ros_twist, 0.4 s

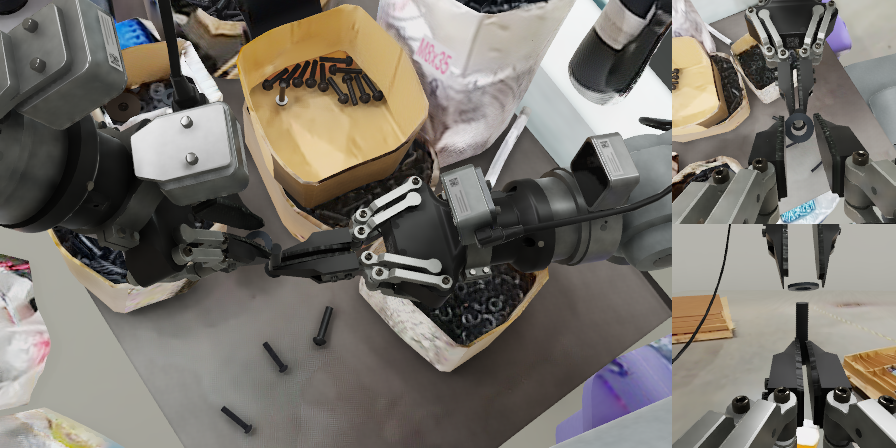R 285 71 261, 16 99 7, 99 -16 0, 7. L 289 92 307, -8 -59 -81, -99 14 0, 18. Camera 68 187 860, 35 -24 -90, -38 -92 10

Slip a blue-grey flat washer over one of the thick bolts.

right_twist: {linear: {x: 0.000, y: 0.000, z: 0.000}, angular: {x: 0.00, y: 0.00, z: 0.00}}
right_gripper: {position: 0.000}
left_twist: {linear: {x: -0.004, y: -0.017, z: -0.011}, angular: {x: 0.08, y: -0.02, z: 0.00}}
left_gripper: {position: 0.000}
